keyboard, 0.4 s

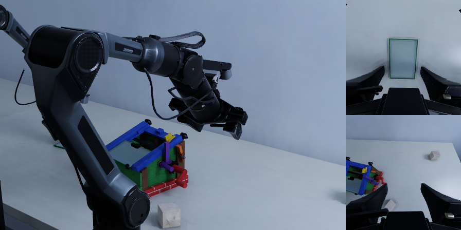R 93 370 1059, 37 74 56, 83 1 -56, 85. L -301 555 1502, 10 98 15, 84 0 -54, 95. Camera 577, 0 31 95, 100 0 0

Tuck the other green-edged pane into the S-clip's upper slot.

L> f1 x1
